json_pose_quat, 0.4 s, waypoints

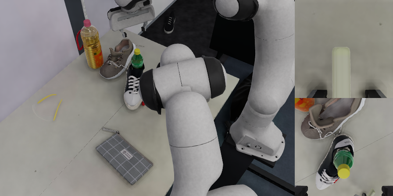R 607 -296 289, -18 11 -98, -50 -87 0, 78. L 298 -267 12, -1 -1 -100, -84 -54 1, 41. Camera 26 467 1043, 34 -51 -79, -83 -55 -1
{"right": {"position": [0.607, -0.296, 0.289], "rotation": [0.029, -0.960, 0.258, 0.101], "gripper": 0.078}, "left": {"position": [0.298, -0.267, 0.012], "rotation": [0.007, 0.876, -0.482, -0.001], "gripper": 0.041}}

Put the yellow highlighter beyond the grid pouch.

{"right": {"position": [0.608, -0.297, 0.290], "rotation": [0.030, -0.960, 0.258, 0.101]}, "left": {"position": [0.299, -0.267, 0.013], "rotation": [0.004, 0.875, -0.484, 0.002], "gripper": 0.037}}
